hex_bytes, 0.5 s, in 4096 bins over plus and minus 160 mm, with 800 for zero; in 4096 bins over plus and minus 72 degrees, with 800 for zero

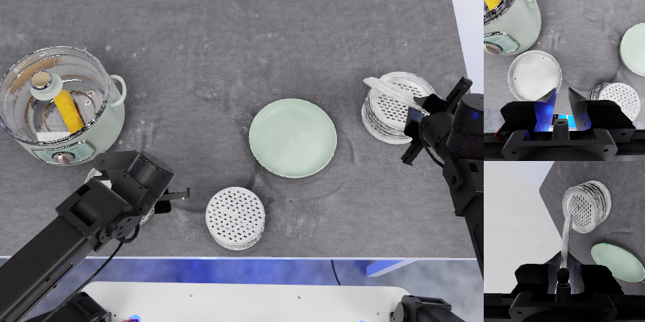R 306 673 384, -9 54 83, -41 74 -53, 9. L -192 749 236, -5 90 44, 99 0 10, 24. Camera 884, -2 93 37, 100 2 0

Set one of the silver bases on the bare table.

800800800800800800FFF8028017F77FE8027F8BA0
